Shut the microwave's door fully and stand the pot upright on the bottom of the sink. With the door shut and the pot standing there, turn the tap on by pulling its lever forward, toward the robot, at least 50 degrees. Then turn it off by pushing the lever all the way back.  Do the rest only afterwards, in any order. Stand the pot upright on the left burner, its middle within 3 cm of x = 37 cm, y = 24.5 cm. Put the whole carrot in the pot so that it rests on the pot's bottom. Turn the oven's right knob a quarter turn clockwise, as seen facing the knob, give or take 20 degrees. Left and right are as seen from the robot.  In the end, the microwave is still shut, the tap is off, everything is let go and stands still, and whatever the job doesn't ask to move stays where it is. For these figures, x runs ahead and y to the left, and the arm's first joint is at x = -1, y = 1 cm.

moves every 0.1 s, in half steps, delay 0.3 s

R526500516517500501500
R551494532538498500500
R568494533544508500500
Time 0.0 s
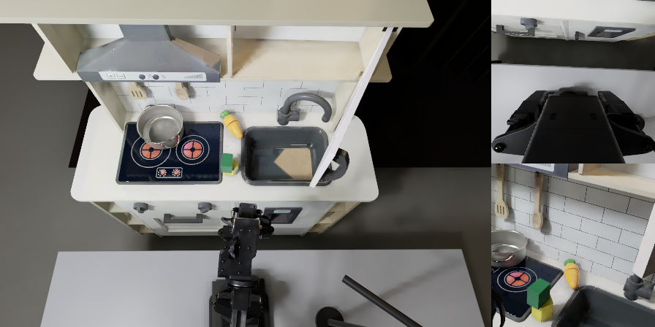C566 R500653278502599514400502495051

R569496532542508499500
R570496530540510499500
R570496530540508499500
R570494530539508500500
R572492531539508500500
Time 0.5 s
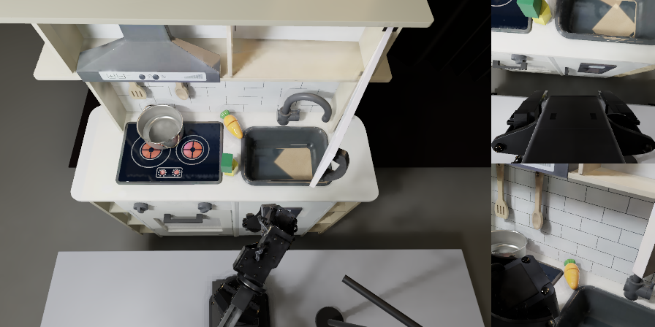C566 R512653287499590544400502494051

R569484532536506499500
R567476531533506500500
R544480520521502498500
R545476518521502497500
R553462529531500494500
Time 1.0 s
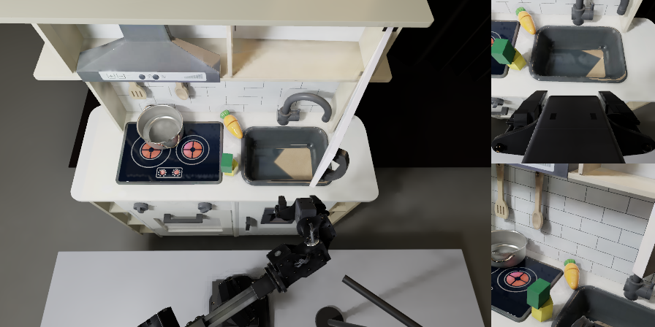C566 R528651296498569572400500498051

R545472518522502495500
R546474519520502496500
R553460529529500494500
R543470522522502495500
R544474520521502497500
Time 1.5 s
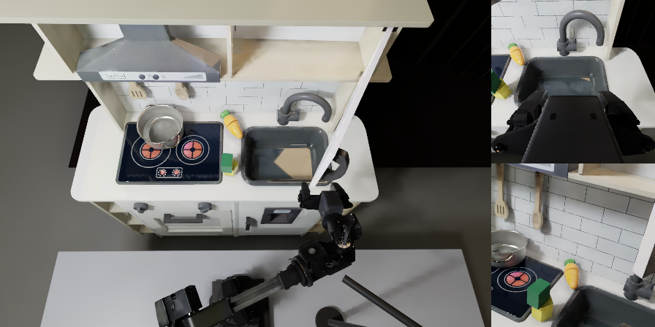C566 R538646302498552585400497499051

R551462528529500494500
R544472520520502494500
R537468519524502496500
R541446525534502493500
R529428522537502495500
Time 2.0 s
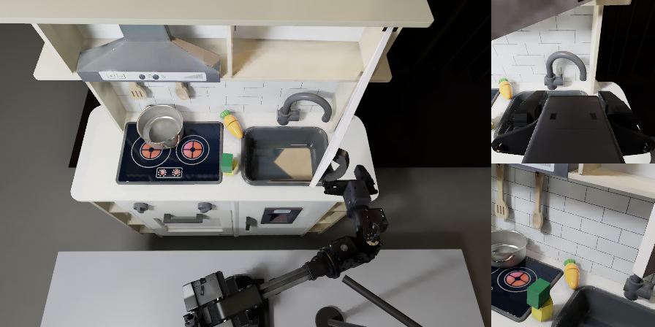C566 R550638308499531595400497500051

R513418519539502496500
R489422519532502493500
R473430521526500492500
R448450531517496492500
R430466538509496491500
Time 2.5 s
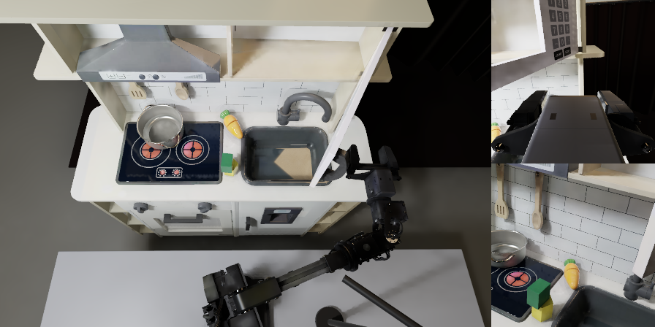C566 R558624313503502600400494503051

R422476546505494489500
R425484549504494491500
R429486560503492493500
R431486565503490493500
R438488568505490494500
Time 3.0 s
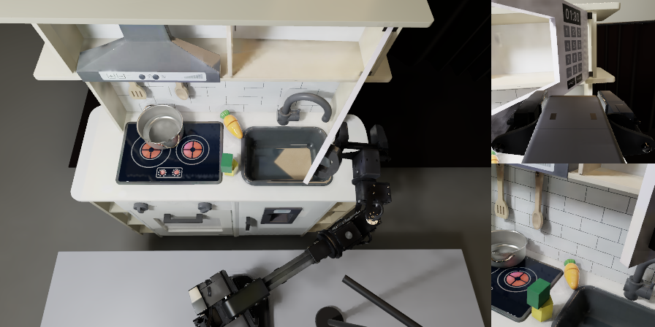C566 R550618321506492600400495506051

R443488571505492494500
R459488547502492495500
R468490542502492495500
R476488544503496493500
R474488547502496495500
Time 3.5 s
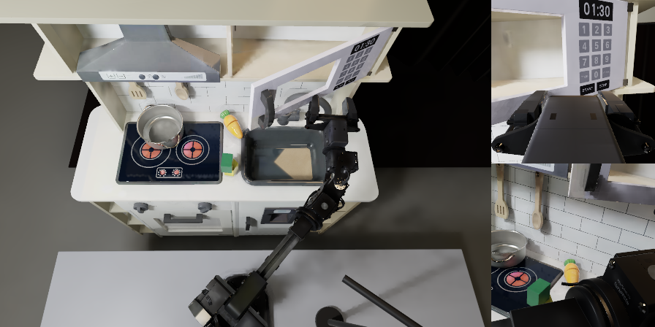C566 R539617335504491600400495503051

R477490531502496495500
R479492526502496495500
R482488525505496494500
R484488526504496495500
R486490522
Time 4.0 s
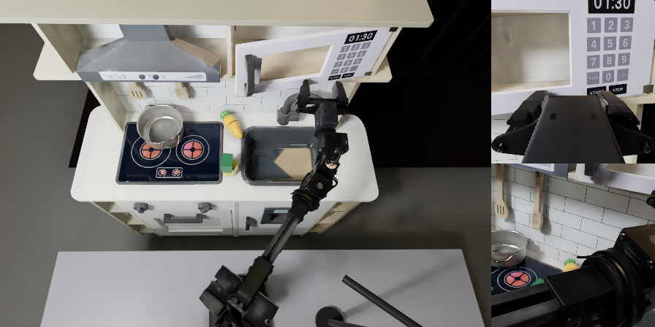C566 R536617344503491600400495502051

R485490519502498495500
R485488518502498495500
R484488517502496495500
R485488519502496495500
R485488519502496495500
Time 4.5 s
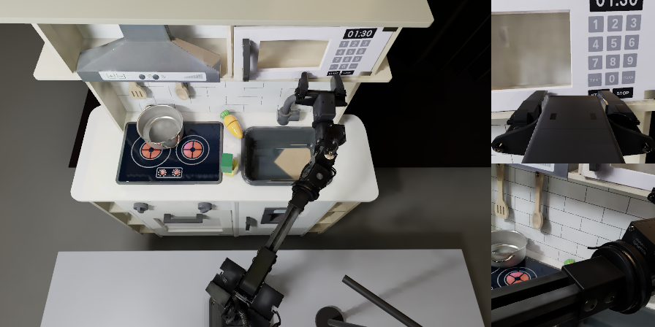C566 R536617348502490599400495502051

R482494516502496495500
R484494506501498494500
R484492506
R484492506
R484492506
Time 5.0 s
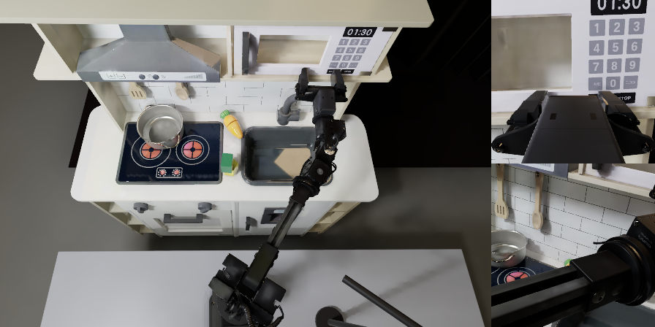C566 R536617350502489599400496502051

R484492506
R484492506
R484492506
R472504485491496496500
R458518461482494496500
R444522459477494496478
R437522469476492496478
R430516486477492496488
R426516495478492495500
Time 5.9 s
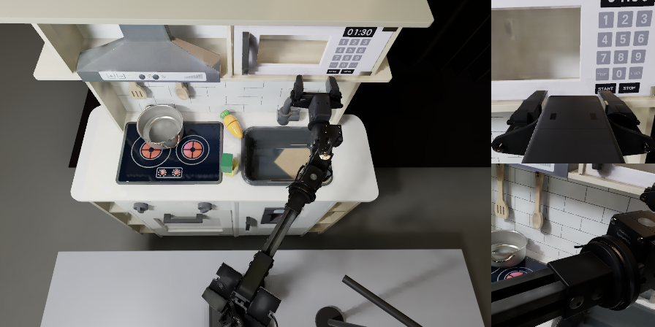C566 R533621347501499600400496501047

R420524501477490494500
R420524501476492496500
R420520503477492496500
R420520503478490495500
R420522503477488496500
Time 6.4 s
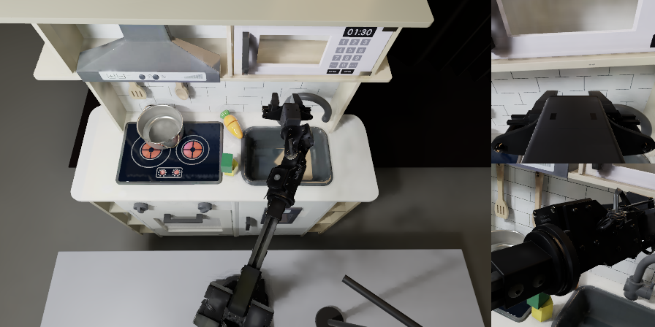C566 R519631345497526597400493499030

R421524504476488496500
R422528502473488496500
R421526506475488497500
R421526506475488497500
R421528504475488497500
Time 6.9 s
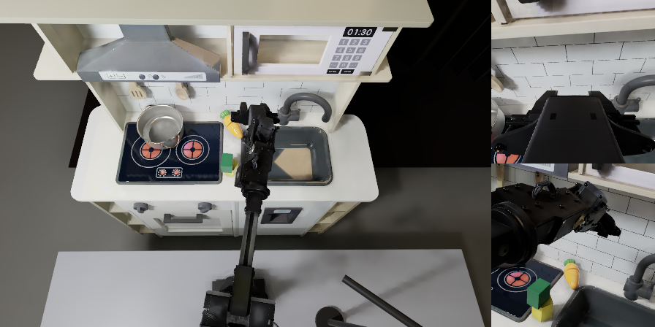C566 R503641345494548587400492498030

R423528505475488497500
R423530505474488499500
R426530504474490499500
R426530504475490497500
R426530504475490497500
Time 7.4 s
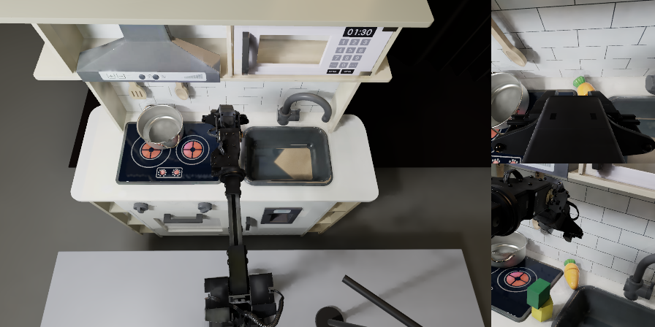C566 R486650347489569572401489495030

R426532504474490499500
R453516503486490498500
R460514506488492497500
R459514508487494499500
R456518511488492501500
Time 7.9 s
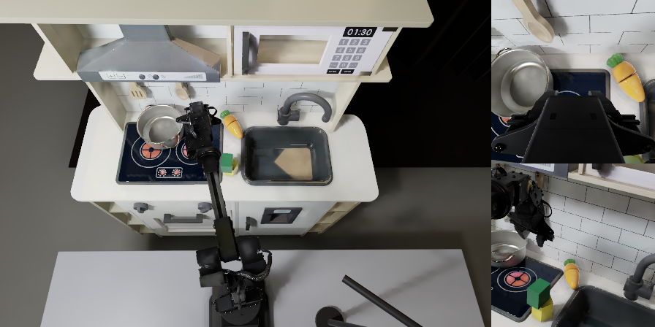C566 R471660348485584552401486494030

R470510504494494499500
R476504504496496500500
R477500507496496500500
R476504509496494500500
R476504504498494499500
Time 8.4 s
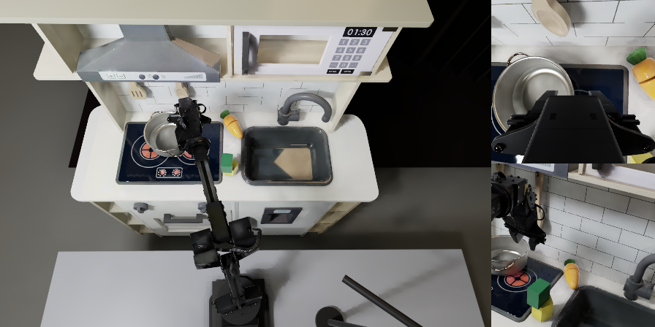C566 R465665350485589543401486494030

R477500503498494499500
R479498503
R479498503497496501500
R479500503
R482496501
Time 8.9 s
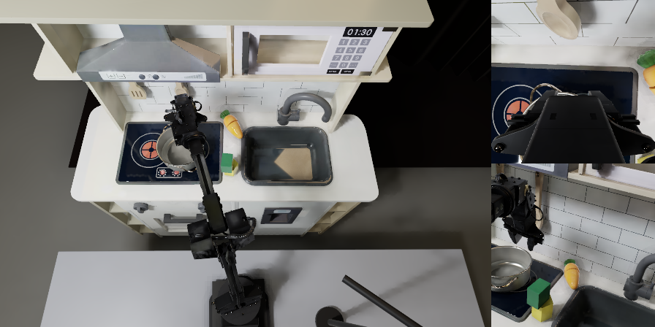C566 R463668352484591539401486493030

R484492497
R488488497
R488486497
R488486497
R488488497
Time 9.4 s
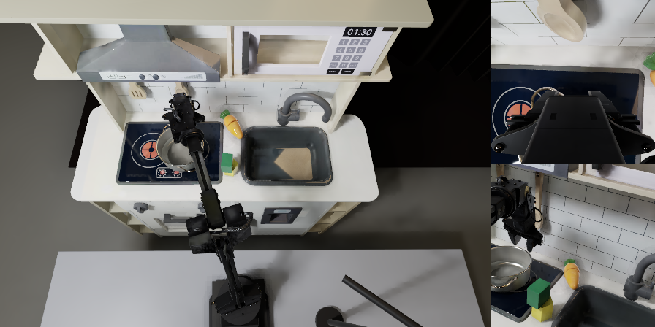C566 R461669353484591537401485494030

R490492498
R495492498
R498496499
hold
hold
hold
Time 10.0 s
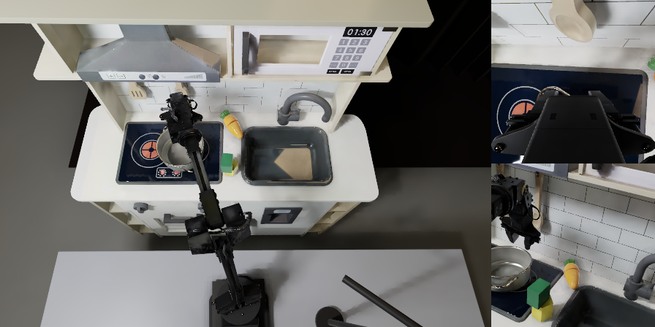C566 R460668353483591538401485492030

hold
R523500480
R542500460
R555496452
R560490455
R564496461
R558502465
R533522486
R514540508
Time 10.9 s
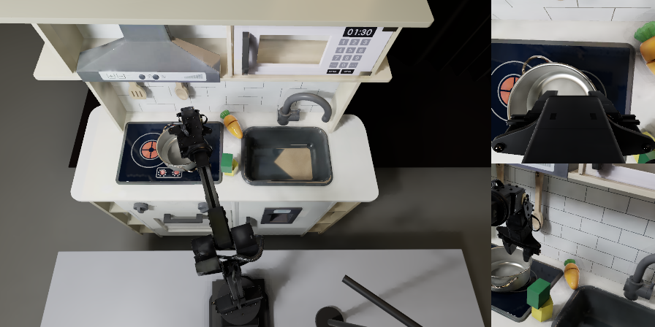C566 R467669343483592535402485491030

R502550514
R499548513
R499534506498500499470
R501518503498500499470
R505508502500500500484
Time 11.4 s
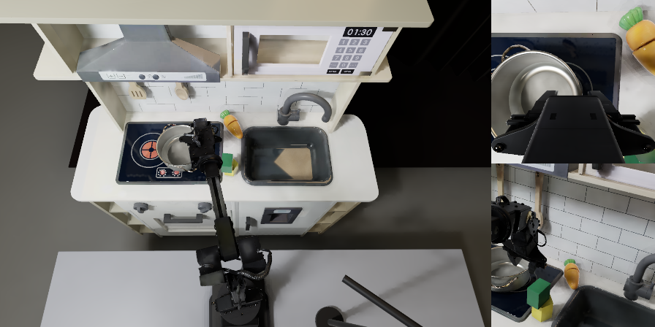C566 R471674341482590539402484492030

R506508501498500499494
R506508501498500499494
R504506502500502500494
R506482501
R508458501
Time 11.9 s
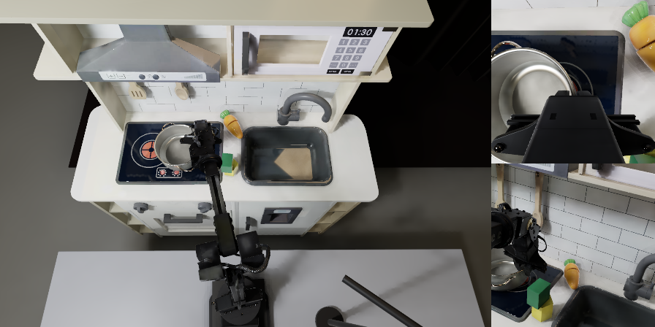C566 R471677342483591538402484492007

R517432501
R528410506
R532394506
R529382504506502501494
R516424503506502501494
R508468501
R506490501
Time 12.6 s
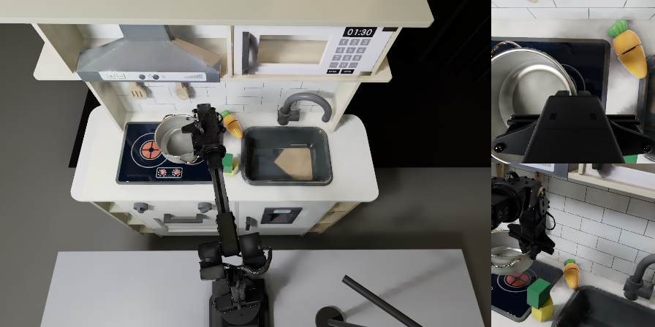C566 R475662342484593534401485492007

R507490499
R506490501
R504490500
R504492500
R504496500
hold
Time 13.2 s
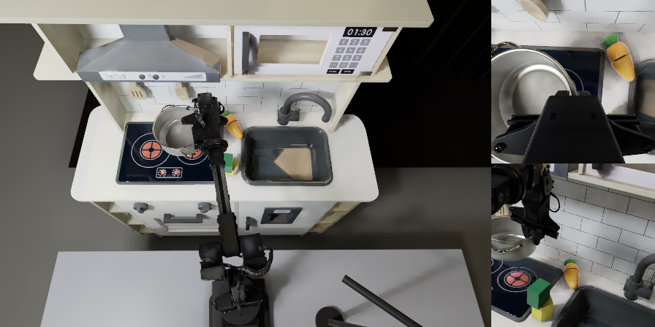C566 R476655342483592536401485492007

hold
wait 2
R527498499
R555498499500496500494
R575498499
R580502499500500500494
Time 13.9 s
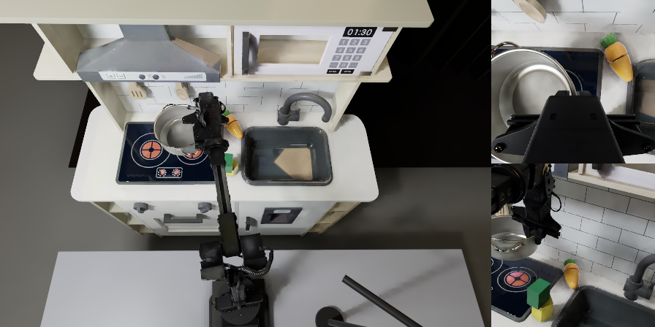C566 R477655342483592536401485492007

R576504497
R574504496497500501494
R574504496
R575506499497500501494
R574506501498498499494
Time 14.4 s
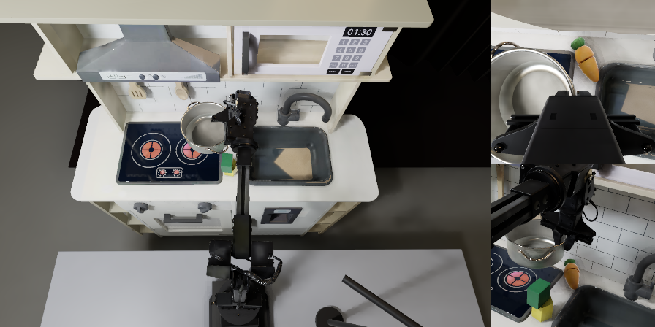C566 R494653343481591537402485488007

R574506501
R574508501497500501494
R574508501497498501494
R574510501
R572514502497500503494
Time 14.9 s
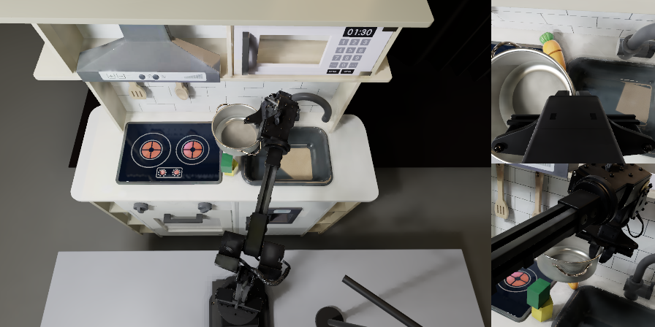C566 R511652341481591537402485486007

R561532501
R551548504
R540562503
R533570504
R530576503
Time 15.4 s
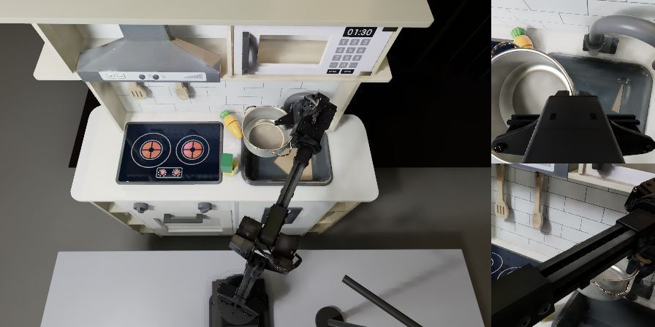C566 R528654341480591537402485484007

R530574503
R523578502
R520580500
R511578501
R504572500
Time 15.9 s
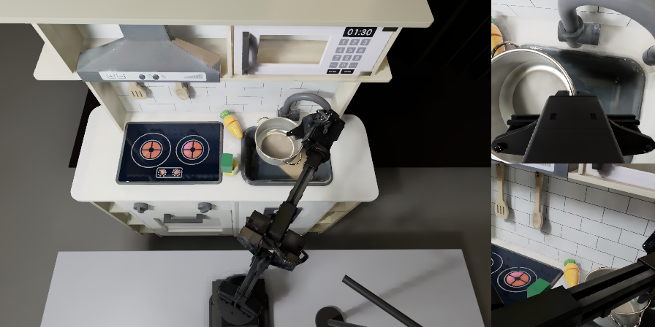C566 R535668342480591537402486484007

R502554496
R502546496
R501542498
R501538498
R501534498
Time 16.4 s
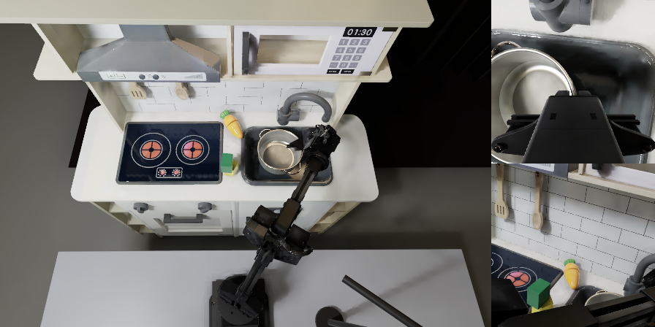C566 R538683343480591536403485484007

R501528498
R499526497
R499526497
R499526497
R501526498
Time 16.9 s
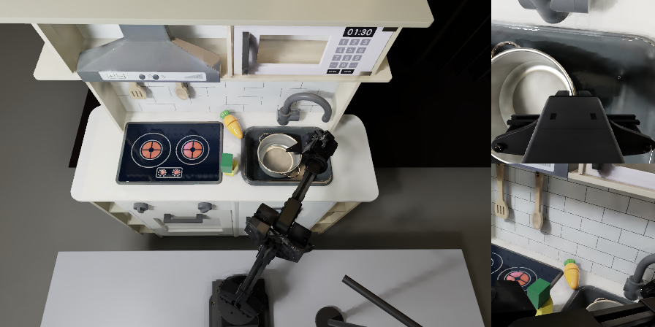C566 R538688343480591537402485484007

R501524498
R500520496498498499518
R499514497498498499518
R501512498500500500514
R499512497
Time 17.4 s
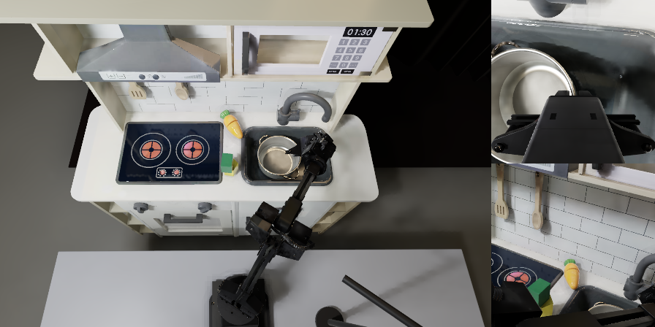C566 R538692343480591537402485484009

R500512496
R500512496
R499508497
R501506498
hold
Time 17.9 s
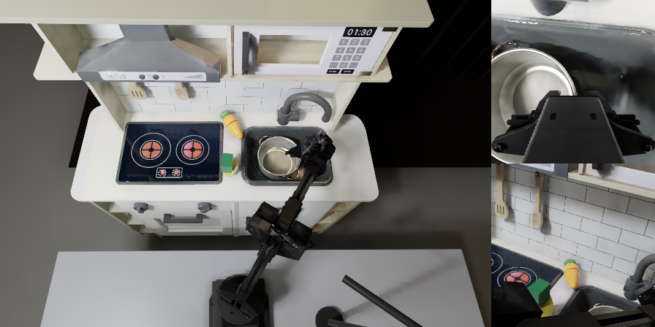C566 R538692343480591537403485483024

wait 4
R503466493507504499500
R507432485516506499500
R507428499528510497494
R502434514536510494494
R496454524535510496500
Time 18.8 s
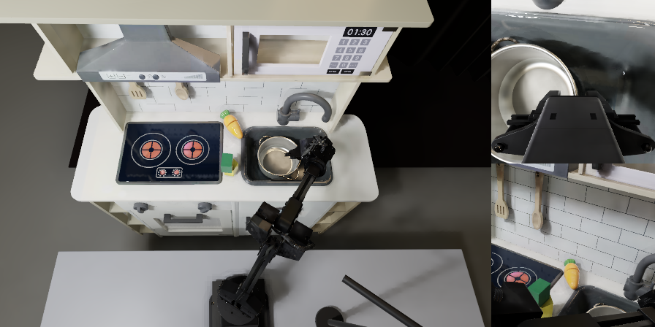C566 R538692342480590538402485484024

R493458530537510497500
R490460531537510495500
R487462529537510497500
R484460530537510497500
R483460532537510497500
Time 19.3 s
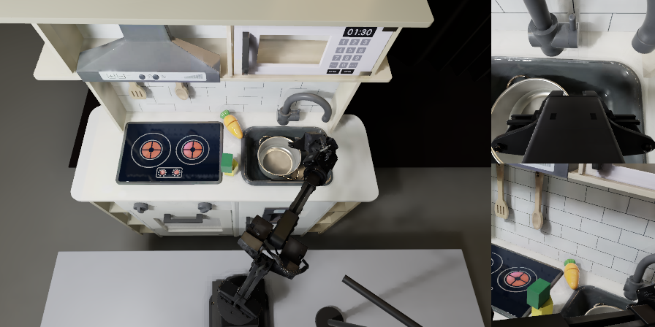C566 R540679346488575566401492492019

R480462535537508497500
R480466535535508496500
R484482535529506498500
R485492533523502497500
R488500527516502499500
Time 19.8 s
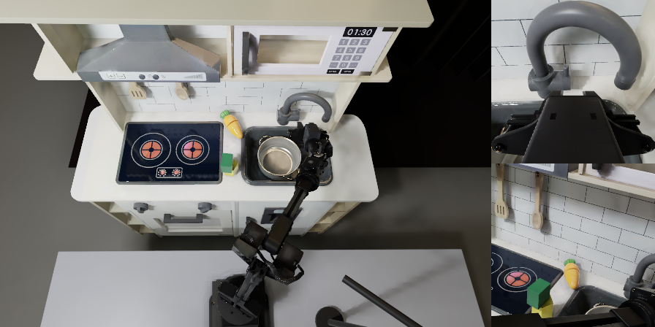C566 R540671354501549587400497502019

R487504525513502501500
R485504518508500501500
R486504516
R487500518
R488498521
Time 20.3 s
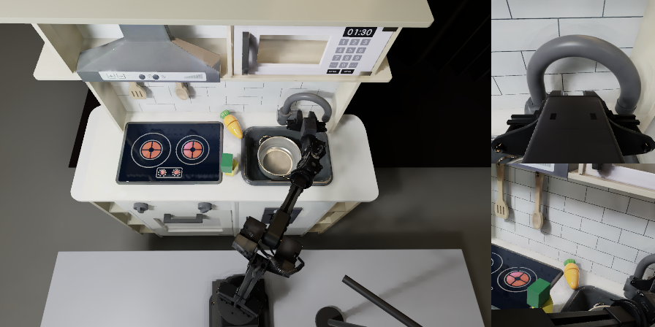C566 R540667360507531595400499508019

R488496521
R488494517
R486494511
R487494509
R488492508
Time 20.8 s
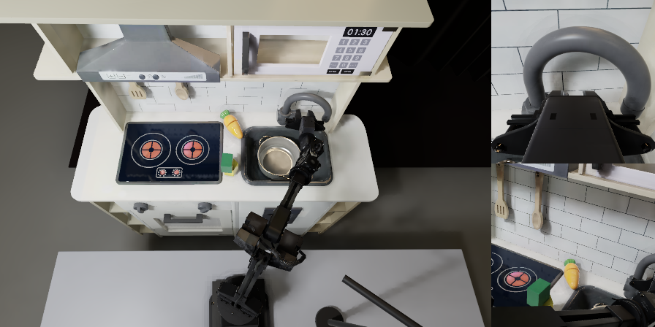C566 R540670362507532594400499508019

R488492508
R488492508
R490494507
R494498504
hold
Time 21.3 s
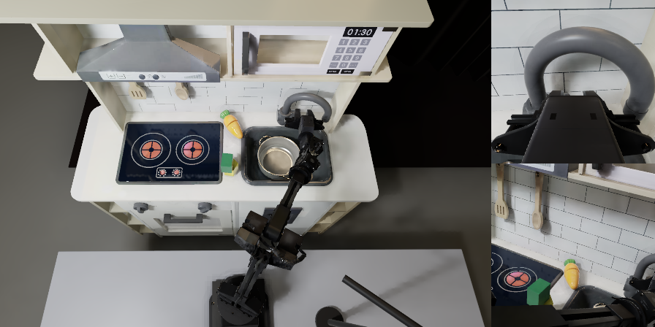C566 R539670363507532595400499507019

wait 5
R500502509
R500508520
R497512525
R496514527
R497510516499500502495
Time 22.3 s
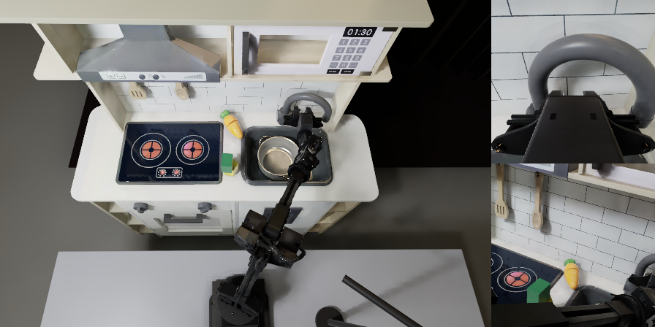C566 R539669364506531595400499507019

R498506504499500502495
R500500500500500500495
R500500500500500500495
R500500500500500500495
R500500500500500500495
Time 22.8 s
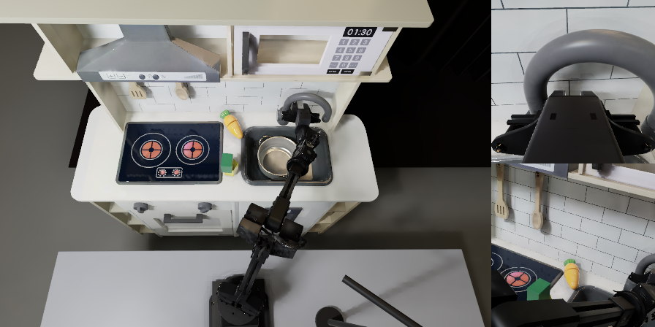C566 R538671368506532595400499506014

R500500500500500500495
R500500500500500500495
R500498500500500500495
R500500500500500500495
R500498485500500500509
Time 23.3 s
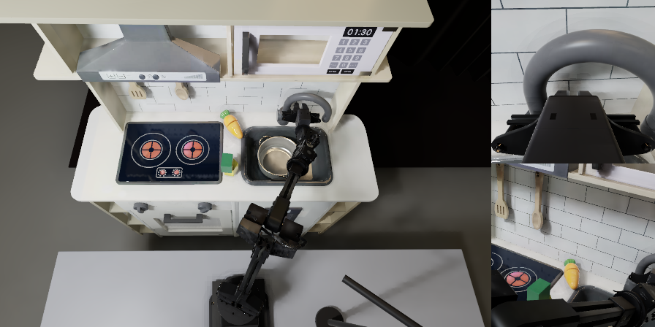C566 R538671368506532595400499506008

R501494470
R503500464
R501510463
R501516470
R502518477
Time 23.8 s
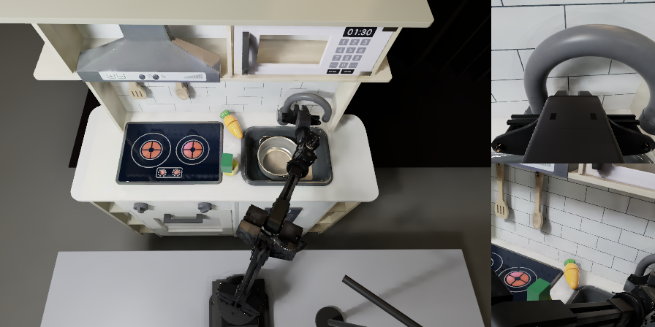C566 R538672366506533594400498507008

R502516481
R502508486
R501510489
R498512490
R499518488
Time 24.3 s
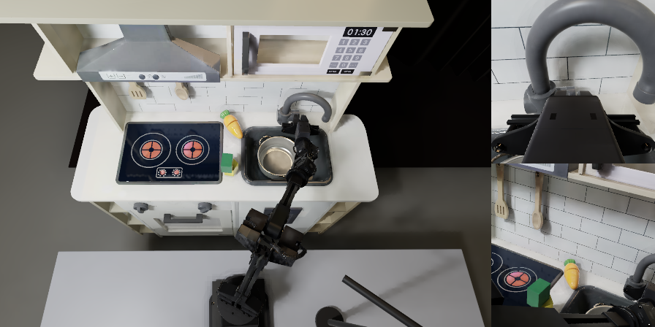C566 R538675362506532594400498507008

R498520490
R500520491
R500518491
R500510491
R499510493
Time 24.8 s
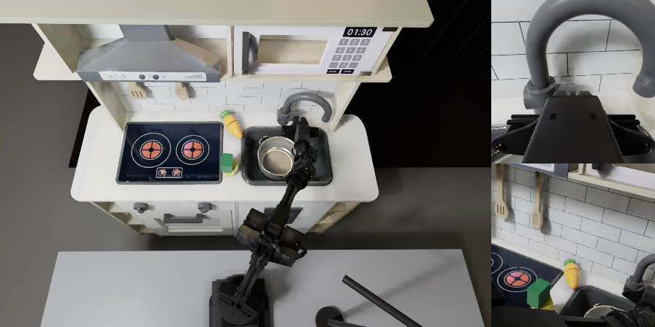C566 R538676361506531595400499507008

R499510493
R500510491
R500510491
R500504496
R499502497
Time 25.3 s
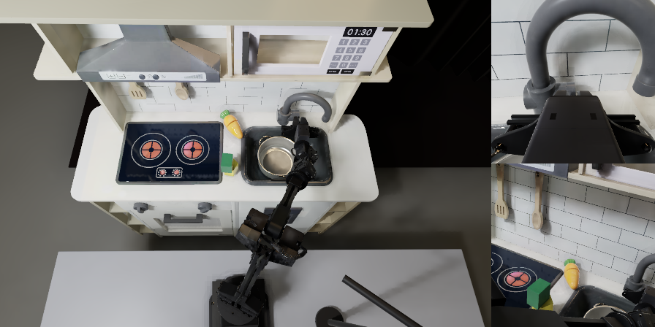C566 R538677361506530595400498507008

R499502497
R499488502
R499474508
R500464513
R502458519
R501460527
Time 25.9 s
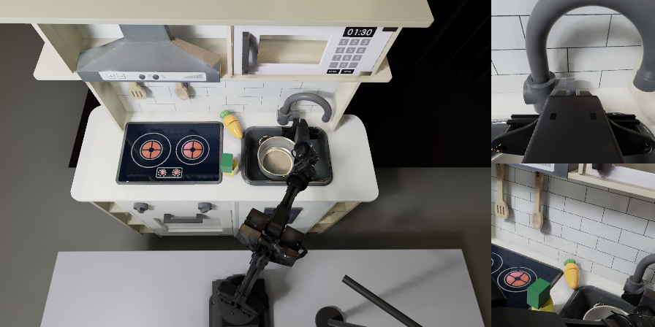C566 R538677360505532595400499506008

R501462531505500498500
R500472529
R501482518
R499484517
R500486520
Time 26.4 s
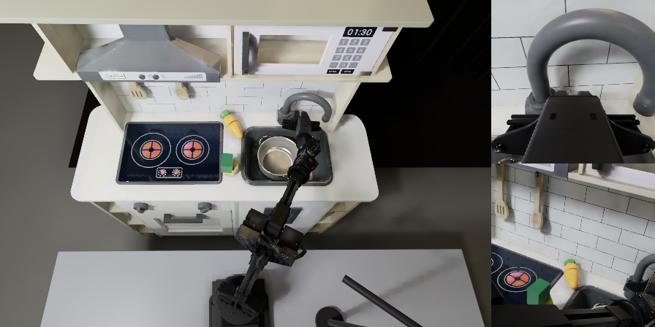C566 R538672364505534594400498506008

R501488522
R502490521
R500494520
R499494517
R501492512
